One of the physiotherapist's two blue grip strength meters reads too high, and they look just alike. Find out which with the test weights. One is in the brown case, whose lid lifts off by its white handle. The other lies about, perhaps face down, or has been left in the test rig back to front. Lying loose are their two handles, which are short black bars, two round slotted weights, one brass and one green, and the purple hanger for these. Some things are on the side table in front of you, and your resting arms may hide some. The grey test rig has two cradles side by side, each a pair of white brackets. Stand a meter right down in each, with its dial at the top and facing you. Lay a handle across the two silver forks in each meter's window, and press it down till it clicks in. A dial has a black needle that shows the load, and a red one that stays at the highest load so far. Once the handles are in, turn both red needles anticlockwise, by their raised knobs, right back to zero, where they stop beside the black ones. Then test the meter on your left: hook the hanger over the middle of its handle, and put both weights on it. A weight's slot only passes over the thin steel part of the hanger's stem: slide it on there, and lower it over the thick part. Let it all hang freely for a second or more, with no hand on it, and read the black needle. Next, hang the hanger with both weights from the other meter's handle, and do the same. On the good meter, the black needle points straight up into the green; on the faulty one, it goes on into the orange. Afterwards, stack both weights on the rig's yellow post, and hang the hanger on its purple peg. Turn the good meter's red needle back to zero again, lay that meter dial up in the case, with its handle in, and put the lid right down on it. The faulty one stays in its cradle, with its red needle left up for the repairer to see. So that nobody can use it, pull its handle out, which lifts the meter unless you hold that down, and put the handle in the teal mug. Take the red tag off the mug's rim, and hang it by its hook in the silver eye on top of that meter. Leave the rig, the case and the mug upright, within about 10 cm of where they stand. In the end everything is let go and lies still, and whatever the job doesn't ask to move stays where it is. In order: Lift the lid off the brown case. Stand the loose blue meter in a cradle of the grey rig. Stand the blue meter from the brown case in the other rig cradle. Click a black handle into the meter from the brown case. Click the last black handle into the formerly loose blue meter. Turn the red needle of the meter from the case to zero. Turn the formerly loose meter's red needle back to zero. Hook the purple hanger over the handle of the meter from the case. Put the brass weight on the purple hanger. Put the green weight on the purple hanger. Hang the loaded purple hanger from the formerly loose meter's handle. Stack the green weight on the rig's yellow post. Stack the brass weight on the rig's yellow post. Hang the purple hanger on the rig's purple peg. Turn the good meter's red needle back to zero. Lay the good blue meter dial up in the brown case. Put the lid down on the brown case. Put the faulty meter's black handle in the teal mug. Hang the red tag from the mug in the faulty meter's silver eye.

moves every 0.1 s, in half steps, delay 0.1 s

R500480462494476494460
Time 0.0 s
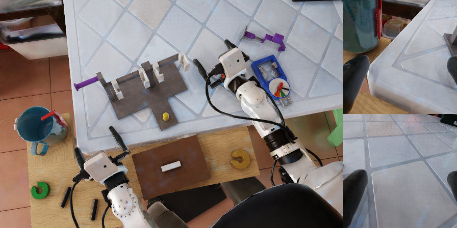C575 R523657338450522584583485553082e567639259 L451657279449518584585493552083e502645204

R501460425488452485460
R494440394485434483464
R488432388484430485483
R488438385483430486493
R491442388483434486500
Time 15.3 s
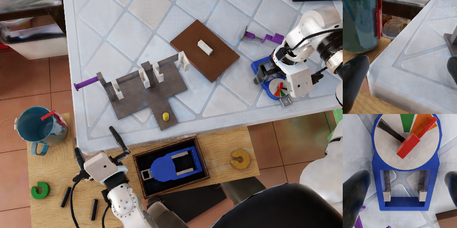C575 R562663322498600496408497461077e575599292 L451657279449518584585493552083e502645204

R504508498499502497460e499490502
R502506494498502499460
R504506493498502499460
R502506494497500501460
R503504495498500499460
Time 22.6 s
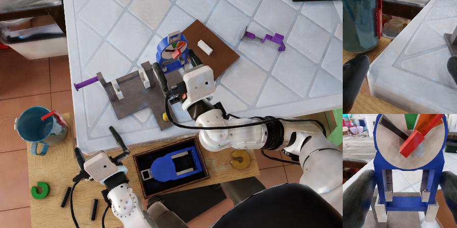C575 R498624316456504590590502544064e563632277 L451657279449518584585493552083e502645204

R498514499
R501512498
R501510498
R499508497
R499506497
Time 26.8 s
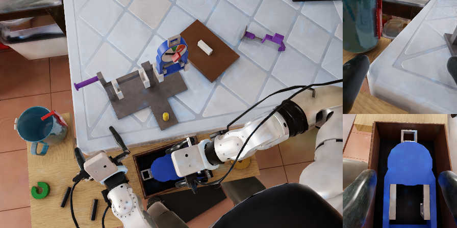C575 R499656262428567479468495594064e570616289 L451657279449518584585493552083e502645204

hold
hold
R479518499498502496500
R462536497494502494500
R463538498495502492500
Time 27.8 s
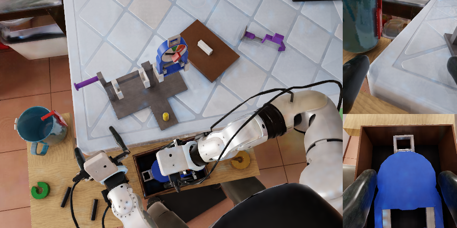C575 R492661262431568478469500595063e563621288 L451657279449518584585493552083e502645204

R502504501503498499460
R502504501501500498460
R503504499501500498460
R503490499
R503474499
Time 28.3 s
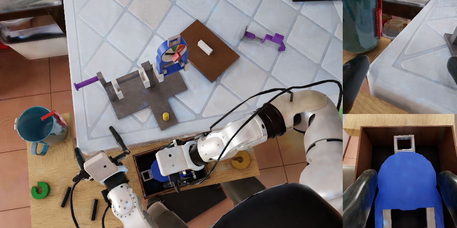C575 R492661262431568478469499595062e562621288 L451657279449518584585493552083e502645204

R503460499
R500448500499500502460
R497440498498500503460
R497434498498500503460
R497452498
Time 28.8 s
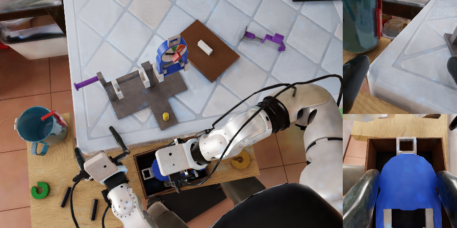C575 R493653262432570478468499595057e561618290 L451657279449518584585493552083e502645204

R498472496
R497488498
R496490500
R494488501
R494488501
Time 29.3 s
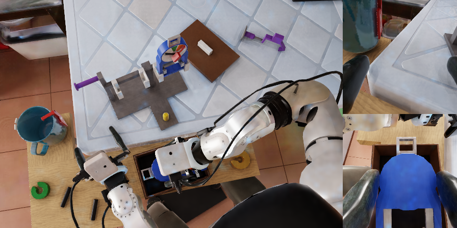C575 R493650262432570478468499595057e560616292 L451657279449518584585493552083e502645204

R496492500
R497494501
R497496501
hold
hold
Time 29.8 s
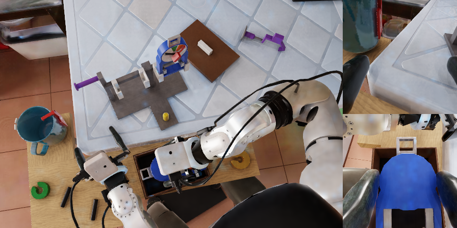C575 R493649262431569478468499595057e561616292 L451657279449518584585493552083e502645204

hold
R490464496479484515490
R480426494458468528490
R472402499446460539490 L518478479512520496495
R467390496440458545490 L538454455526538493495
R471390501440458545490 L549428441539550491500
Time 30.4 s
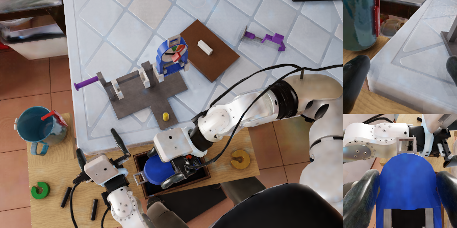C575 R489637260429549449451516585057e563613292 L453657277455517588588490547080e502644201

R473392504440460542490 L551416442544552490500
R475394503440458542490 L550416440544554490500
R478396505440460542490 L550418437542552489500
R482412505445464538490 L550420437540550490500
R488428507448468533490 L551420438539548491500
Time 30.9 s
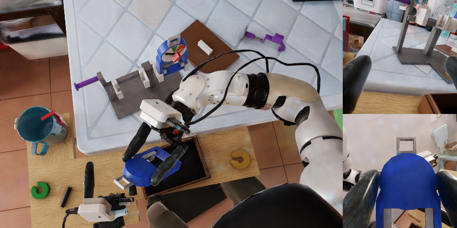C575 R483615258444497417420528553057e554617292 L466642264495492600597475503078e501638186

R493456507468480520490 L554418449533542493500
R497480508485492509490 L559416459528536494500
R501494506 L564412470525530494500
R502494501 L568414475522528495500
R502494501 L543442485514518497500
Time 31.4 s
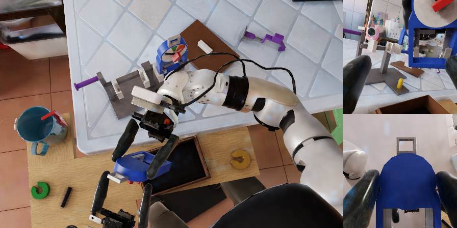C575 R482608259454476414412527539057e547619290 L479625255523470593591474469078e500634179

R502494501 L521472492506508499500
R500496500 L502494497
hold
L498502496
L498502496
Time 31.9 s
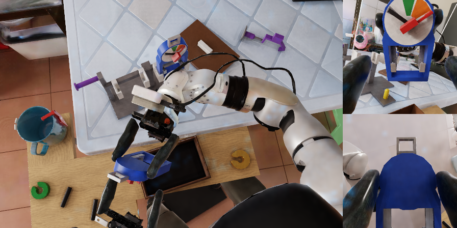C575 R482608259455475414412527539057e547619290 L483619254528465590589475462078e501632178

hold
hold
hold
hold
hold
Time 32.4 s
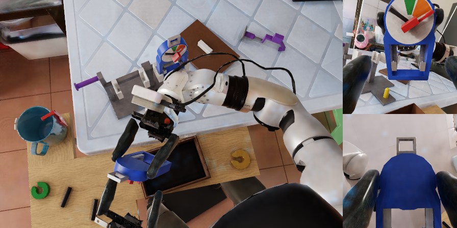C575 R482608259455475414412527539057e547619290 L483619254527466590589474463078e501632178

hold
L504498509499502497500
L507496519500502496500
L511490531
L514488537
L513490535
L512494526
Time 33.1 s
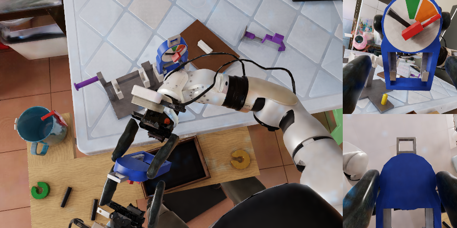C575 R482608259455475414412527539057e547619290 L484617258527465590589473462078e500634180

L508498517
L505498510
L504500505500500500460
L502500504500500500460
L502500504500500500460
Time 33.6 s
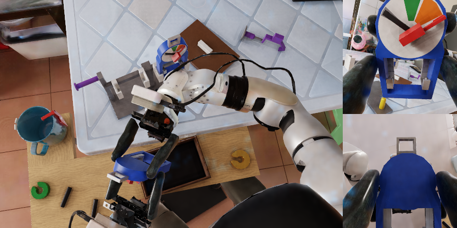C575 R482608259455475414412527539057e547619290 L485616261528465590588473462064e499635182

L501500503500500500460
L502500501500500500460
hold
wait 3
R500500500500500500519
R500500500500500500519
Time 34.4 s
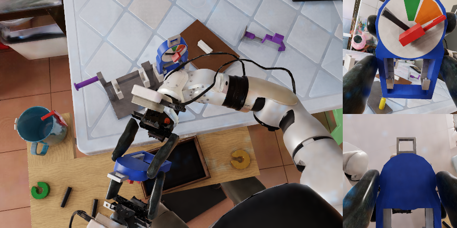C575 R482608259455475414412527539057e547619290 L486616261527465590588473462064e499635182

R500500500500500500516
hold
hold
hold
hold
R512506522
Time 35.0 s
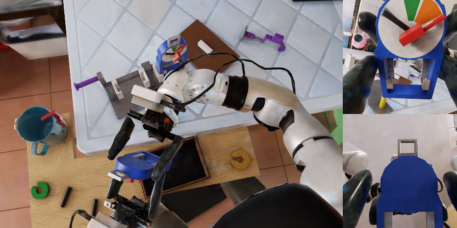C575 R482608259455475414412527539074e547618290 L486617261527466590589472463064e499635182

R523512543
R528518560
R530522564
R520518543
R509512523
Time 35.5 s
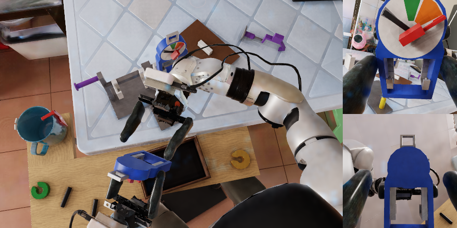C575 R487610268456474414411526538074e549617291 L486617261527466590588472463064e499635182

R503506507
R500506504
R500506504
R501504503
hold
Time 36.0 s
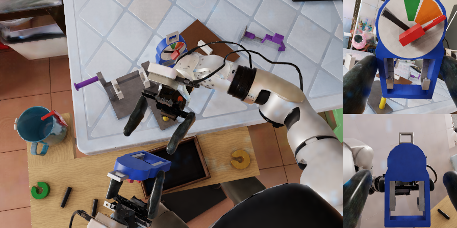C575 R487610270455474414412527538074e550617291 L485617261527466590589472463064e499635182

hold
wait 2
R523510524505526489500
R547518549510552480500
R563516564512568477500 L492492542490482508490
R561502558512568481500 L484486585481462514490
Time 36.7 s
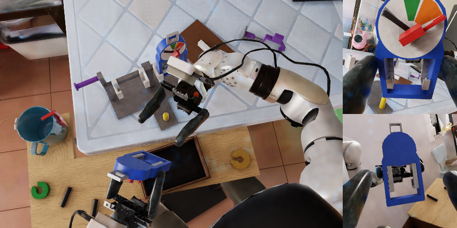C575 R493615277435484425425533558074e562616290 L485616262526466590589472464064e498636184

R561502558511568483500 L484484611473450521490
R561498560514568485500 L483490612468446520490
R561500565515570484500 L480492613465446521490e440530639
R560498569515572484500 L480496613464444520490e450510665
R534488548513546494500 L482508610462446519490
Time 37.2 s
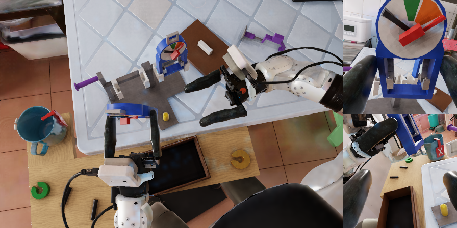C575 R509621291405507470475537589074e588607281 L480609286494481598598483502064e489643205

R510482525508520503500 L481516604462446519490
R496482510506506506500 L479540589462448519490
R501496506 L480550573465452521490
R502498504 L486540541478468517490
R501500506 L494514520491486511490
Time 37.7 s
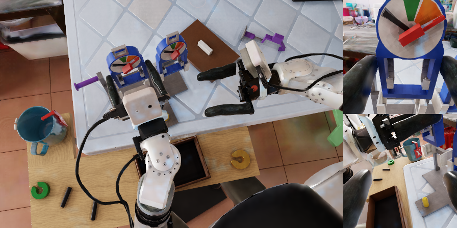C575 R512619295402509484488532594074e593601277 L477613305461502592592499539064e489640232

R502500504 L497496505500496507490
R502502504 L500492504
L501490503
L501490503
L501492503
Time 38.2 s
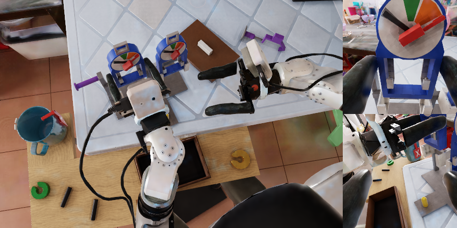C575 R512619295402509485489533594074e593601277 L477615306458503591591502542064e489639233

L499496502
hold
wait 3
L499502497
L499504494
L499508494
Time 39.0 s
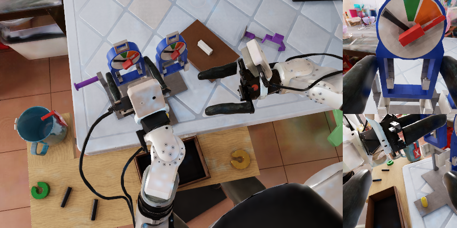C575 R512619295401509485489533594074e593601277 L476614306457502590590503542064e489639233

L497508493501498498490
L499516494
L498524496
L499534497
L499538497
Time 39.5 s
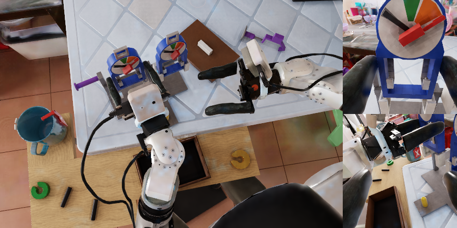C575 R512619295401509485489533594074e593601277 L476618305456502590590503544064e489641230

L501532498
L500522500
L500514500
L500510500
L498506499
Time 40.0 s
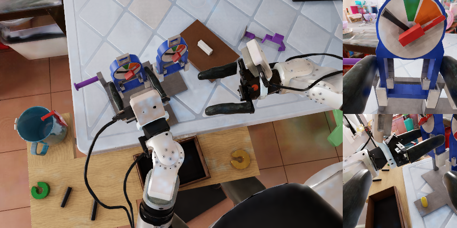C575 R512619295401509485489533594074e593601277 L476623305456502590590502544064e489642227

L498504499
L499506497
L499506497
hold
hold
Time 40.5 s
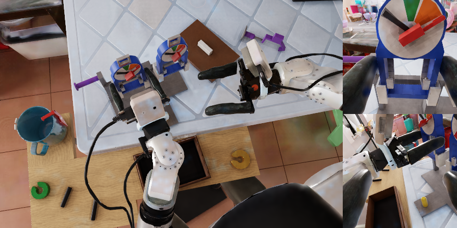C575 R512619295401509485489533594074e593601277 L476624305456502590590503544064e489642226

hold
L500500500500500500514
L500500500500500500514
L500500500500500500512
hold
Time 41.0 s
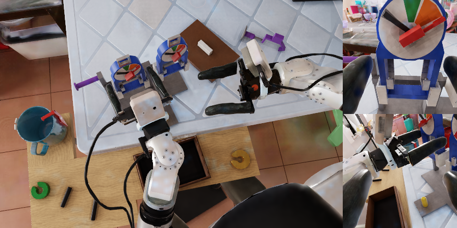C575 R512619295401509485489533594074e593601277 L476624305456502590590502544076e489642226

hold
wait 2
L509500482
L518500464
L524498451
L525494450
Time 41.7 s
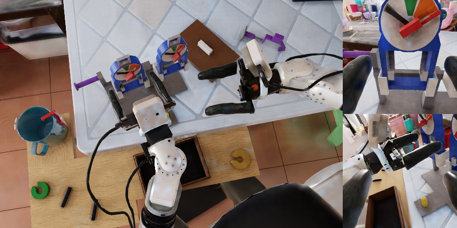C575 R512619295401509485489533594074e593601277 L478624301456503590590502543077e490643222

L509512430496504500500
L491532409489506498500
L480544397485510498460
L482536398490510494460
L477532398492508495462
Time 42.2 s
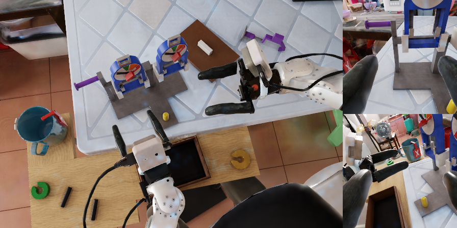C575 R512619295401509485489533594074e593601277 L477632283459511591591507540054e488642203

L476532400493508493481
L470530402492508495493
L466528405489510495500
L457528415475514494500
L449532420462520492500
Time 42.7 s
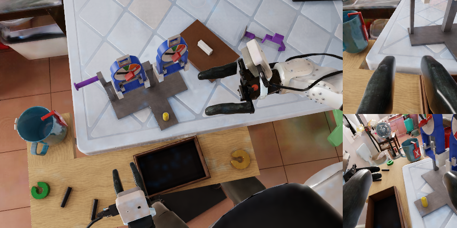C575 R512619295401509485489533594074e593601277 L472643260468526591595507532026e486625175

L442532427452524490500
L436534429445526489500e439384495
L434536429441526488500e440396512
L430536427441524488500
L427534428441524488500
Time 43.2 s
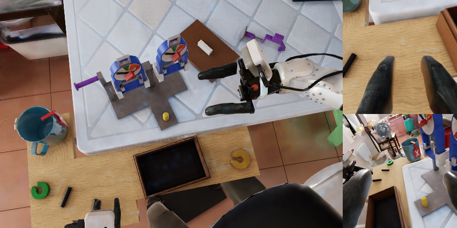C575 R512619295401509485489533594074e593601277 L463652243492564577600506506026e476601170

L427536425440524490500
L447520450461514494500
L464504475482502498500
L479496492
L483498496
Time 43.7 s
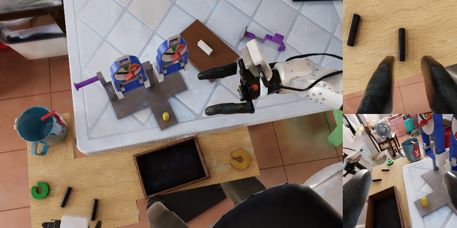C575 R512619295401509485489533594074e593601277 L454658232507584554600498490026e469594175

L487498499
L488498497
L489496498
L493498500
L496498500
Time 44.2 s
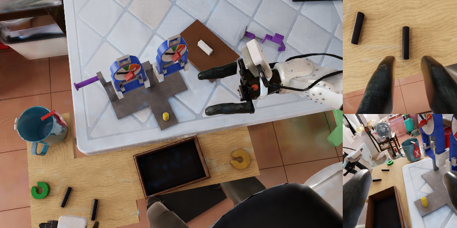C575 R512619295401509485489533594074e593601277 L453658232505584554600499491026e469593175

hold
hold
hold
hold
L501516510
L502534520
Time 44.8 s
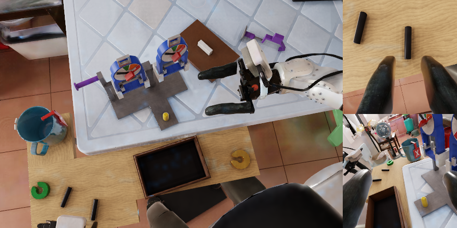C575 R512619295401509485489533594074e593601277 L452658232505584554600500492026e468593176

L504548524
L507552519
L505544510
L506534502
L503524495
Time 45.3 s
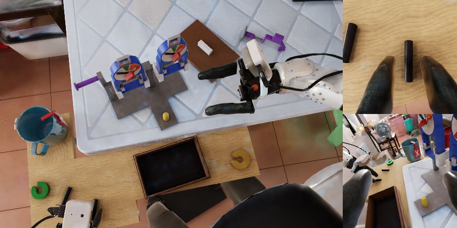C575 R512619295401509485489533594074e593601277 L453665238505584554600500490026e461594183

L503516495
L503508495498498499474
L502504497499500502474
L503502499500500500487
L504502498498502499491
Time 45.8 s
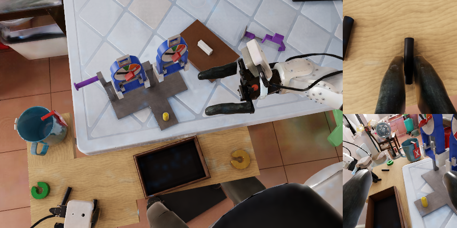C575 R512619295401509485489533594074e593601277 L453668238504584554600500493009e460594185

L504502498498502499491
L501502498500500500491
L501486498
L502472497
L498454506
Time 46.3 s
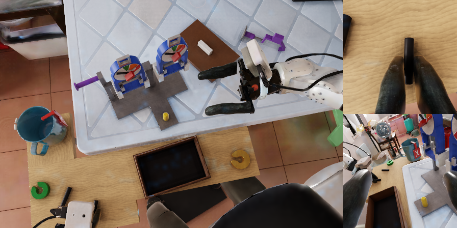C575 R512619295401509485489533594074e593601277 L454667236505585553600498493009e461594185

L490444520506504506491
L490460515504504505491
L492478512504502505491
L495490508
L496494507
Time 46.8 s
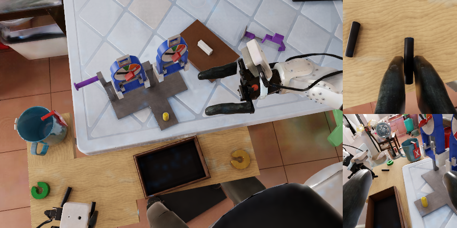C575 R512619295401509485489533594074e593601277 L454661237506585553600498492009e464593180

L494494506
L495494504
L495496504
L498498503
hold
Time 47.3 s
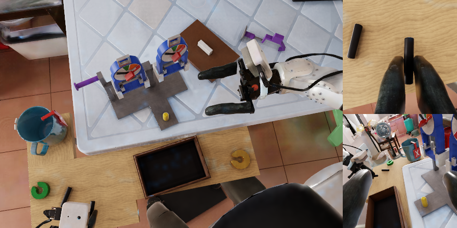C575 R512619295401509485489533594074e593601277 L453660237505584554600499492009e464593180

hold
L494504501504508517491
L490510501509516534491
L490512505513522544491
L492512509515522547491
L498504537518526547491
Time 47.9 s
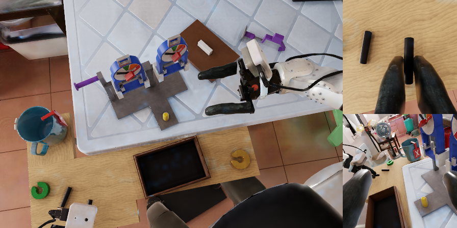C575 R512619295401509485489533594074e593601277 L451661238493581558597520485009e464594180

L506498558520530546491
L511490576521532544491
L516496567519528541491e489556514
L528496560517526537491
L540500552511528535491
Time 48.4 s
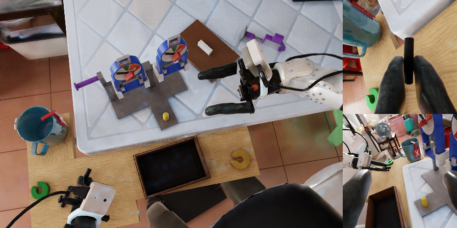C575 R512619295401509485489533594074e593601277 L450656257481560578578558475009e459599187

L542482560513532539491
L542468567517532540491
L545462571519532541491
L548458573522532540491
L556450576525532542491
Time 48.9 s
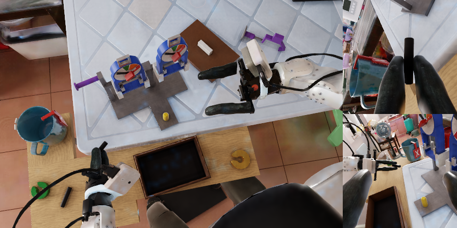C575 R512619295401509485489533594074e593601277 L459649273485541590552580472009e459613191

L563442576527534543491
L568434576530536545491
L569432577532536546491
L571432578532536546491
L571430578532536546491
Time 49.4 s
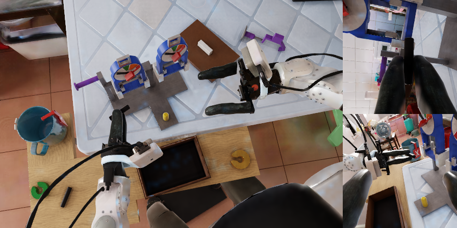C575 R512619295401509485489533594074e593601277 L472634292500515599518597485009e458621204

L547458549520524532491
L521486518508512517491
L504500500501502506491
L504494500
L502494501
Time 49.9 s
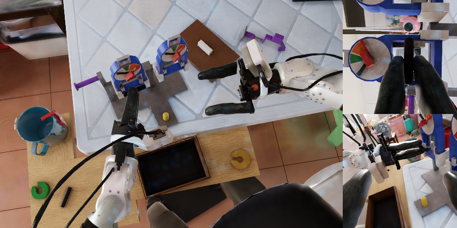C575 R512619295401509485489533594074e593601277 L479627300512505599500600495009e458622212

L503492502
L503492502
L502494501
L502496501
hold
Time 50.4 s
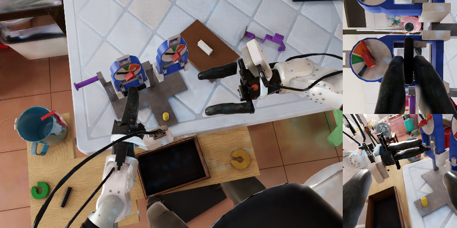C575 R512619295401509485489533594074e593601277 L479627300512504599500600496009e458622213

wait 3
L498500503
L497500505
L495500508500496500491
L492502509
L488504516
L481504523
L484506525
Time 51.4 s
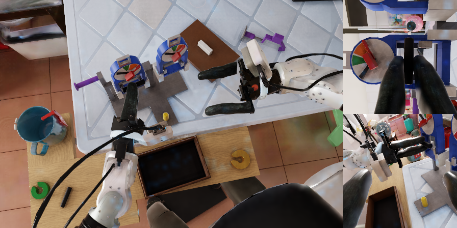C575 R512619295401509485489533594074e593601277 L479626302510503599499600497009e458623215

L486506522
L487506513
L490504508
L492514505
L494522506
